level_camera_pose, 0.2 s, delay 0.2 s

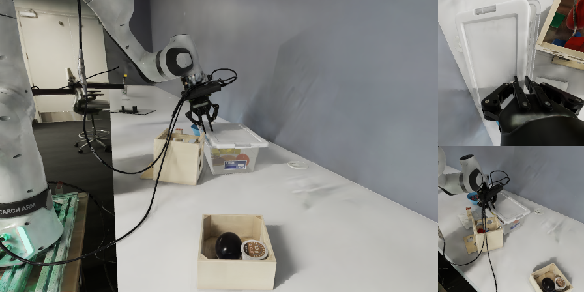R -37 235 900, 28 96 6, -94 29 -20, 24. Camera 366, 1 32 95, 100 -3 0
R491559475528596506406529480024

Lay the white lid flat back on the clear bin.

R490559475529595506407530481004
